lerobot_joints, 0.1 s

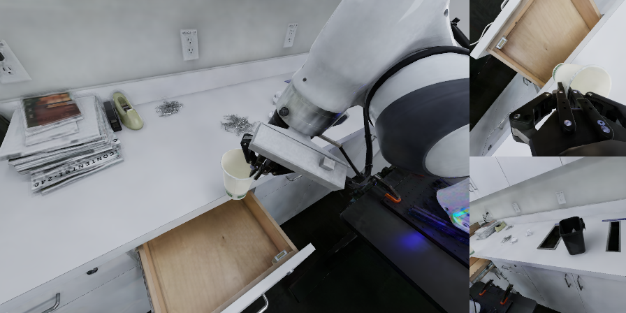R joints 101 23 -44 -124 21 156 93, 520 -356 128, 17 -23 -96, 61 -74 29, 7. Camera 731 -171 448, -44 -56 -70, -82 57 6
{"j1.pos": 101.2, "j2.pos": 23.4, "j3.pos": -43.8, "j4.pos": -124.2, "j5.pos": 21.3, "j6.pos": 156.0, "j7.pos": 93.3, "grip.pos": 8}

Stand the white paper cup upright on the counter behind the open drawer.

{"j1.pos": 92.6, "j2.pos": 28.4, "j3.pos": -39.0, "j4.pos": -115.8, "j5.pos": 25.0, "j6.pos": 151.9, "j7.pos": 87.4, "grip.pos": 9}
